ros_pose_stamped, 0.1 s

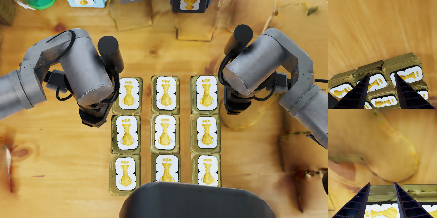R 392 -120 33, 0 0 -100, -100 -8 0, 51. L 324 156 81, -6 0 -100, 96 -27 -6, 51. Camera 136 10 1130, 19 2 -98, 9 -100 0
right_pose: {position: {x: 0.3923, y: -0.1199, z: 0.0332}, orientation: {x: -0.736, y: 0.677, z: -0.002, w: 0.001}}
right_gripper: {position: 0.0507}
left_pose: {position: {x: 0.3237, y: 0.1558, z: 0.0810}, orientation: {x: -0.795, y: -0.606, z: 0.026, w: 0.018}}
left_gripper: {position: 0.0510}

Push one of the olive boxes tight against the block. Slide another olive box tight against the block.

right_gripper: {position: 0.0498}
left_pose: {position: {x: 0.3577, y: 0.1720, z: 0.0697}, orientation: {x: -0.687, y: -0.726, z: 0.005, w: 0.005}}
left_gripper: {position: 0.0500}
